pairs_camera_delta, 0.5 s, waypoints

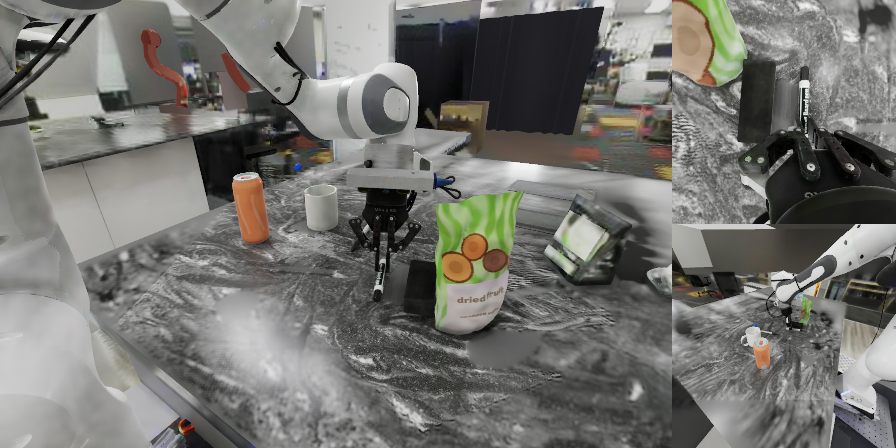R 88 76 641, -4 99 14, -98 -7 21, 15. Camera 383, -5 -90 -44

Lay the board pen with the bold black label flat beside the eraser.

position x=+12 y=+9 z=+6 rotation rx=+0.0 ry=-2.0 rz=-2.2 grip=-14
